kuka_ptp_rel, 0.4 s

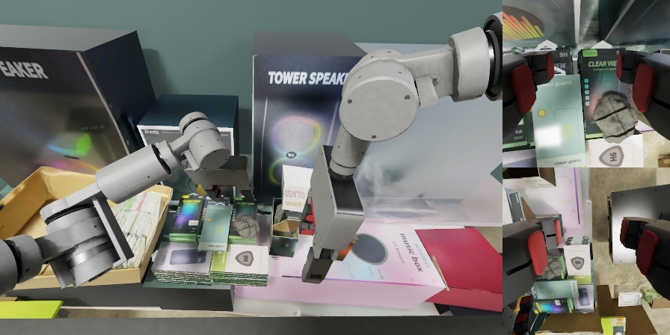R joints 34 91 143 87 132 -62 -18, 406 -162 259, 0 0 -100, -99 13 0, 106. L joints -143 -111 147 -60 -20 88 -56, 688 52 144, 36 -13 -92, -15 -98 8, 106. Torso joints 553. Base. Camera 133 1 803, 74 -2 -67, -1 -100 2

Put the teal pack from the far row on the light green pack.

L: PTP_REL {A1 -6.87, A2 -1.41, A3 -0.84, A4 6.29, A5 -7.24, A6 0.07, A7 1.34}
